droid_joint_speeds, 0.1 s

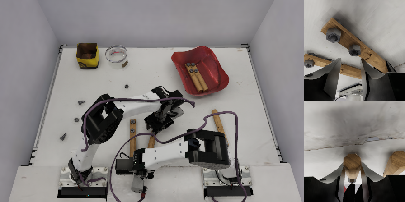R joints 87 118 71 -47 17 -75, 94 28 21, 28 -6 -96, 21 98 0, 27. L joints -56 120 90 -59 0 4, 200 14 50, -1 2 -100, -83 -56 -1, 38. Camera -164 18 978, 49 0 -87, -1 -100 0

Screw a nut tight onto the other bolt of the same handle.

[-0.01, 0.00, 0.00, 0.00, 0.00, -0.01, 1.00, 0.15, -0.14, -0.20, 0.10, -0.03, -1.67, 0.58]
